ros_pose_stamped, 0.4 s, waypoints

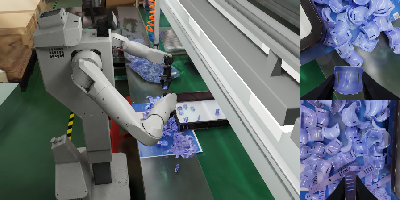R 458 -27 109, 0 31 -95, 100 0 0, 14. L 522 366 98, -14 -30 -94, -90 44 0, 38. Camera 138 -1529 1304, 11 82 -56, 99 -14 0
right_pose: {position: {x: 0.4578, y: -0.0265, z: 0.1092}, orientation: {x: -0.697, y: -0.700, z: -0.112, w: 0.109}}
right_gripper: {position: 0.0140}
left_pose: {position: {x: 0.5218, y: 0.3661, z: 0.0977}, orientation: {x: 0.522, y: -0.836, z: 0.090, w: 0.142}}
left_gripper: {position: 0.0381}

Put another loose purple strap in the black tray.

right_pose: {position: {x: 0.5628, y: 0.0226, z: 0.1127}, orientation: {x: -0.743, y: -0.657, z: -0.097, w: 0.088}}
right_gripper: {position: 0.0000}
left_pose: {position: {x: 0.6493, y: 0.2751, z: 0.1105}, orientation: {x: 0.663, y: -0.723, z: 0.128, w: 0.143}}
left_gripper: {position: 0.0153}
